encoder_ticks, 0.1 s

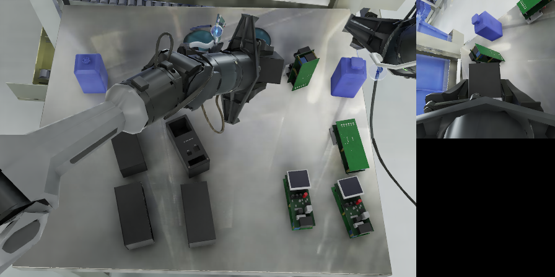R joints 18 82 -77 -13 61 46, 356 -233 212, 53 -6 -85, 38 91 17, 65. L joints -41 110 -81 -14 17 -98, 392 -73 118, 52 -56 -65, -71 13 -69, 41. Camera -4 20 712, 41 -1 -91, 1 -100 2
2252,2978,1168,1895,2740,2570,65,1578,3297,1127,1892,2245,927,41

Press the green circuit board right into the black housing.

2252,2978,1168,1895,2740,2570,66,1577,3322,1116,1927,2253,918,0
